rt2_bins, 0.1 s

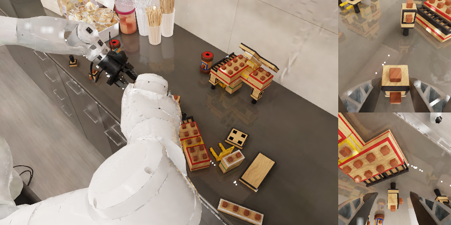R 477 -61 132, 42 26 -87, -53 85 0, 44. L 532 164 64, 37 -61 -70, -85 -52 0, 31. Camera 133 -458 807, 42 46 -78, 74 -67 0

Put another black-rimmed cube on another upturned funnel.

0 128 128 128 128 128 128 106 128 128 128 128 128 128 107
